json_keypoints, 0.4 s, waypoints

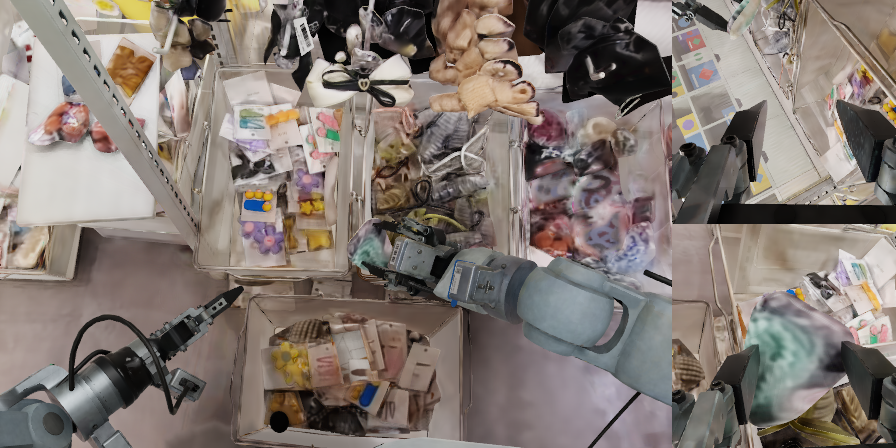R 374 43 254, 37 70 -61, 92 -17 36, 52. L 277 223 268, 71 -60 -36, -6 46 -89, 45. Camera 103 64 1082, 34 3 -94, 10 -100 0
{"right": {"points": [329.5, -41.7, 326.4, 340.6, 49.0, 240.7, 406.7, 36.8, 266.5]}, "left": {"points": [191.8, 295.6, 311.0, 275.3, 238.2, 238.9, 279.4, 208.4, 296.9]}}

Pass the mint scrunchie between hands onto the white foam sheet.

{"right": {"points": [321.5, 28.7, 340.9, 335.1, 116.0, 258.3, 363.6, 117.9, 270.8]}, "left": {"points": [249.0, 264.5, 342.8, 316.9, 195.6, 264.5, 302.9, 155.8, 315.2]}}
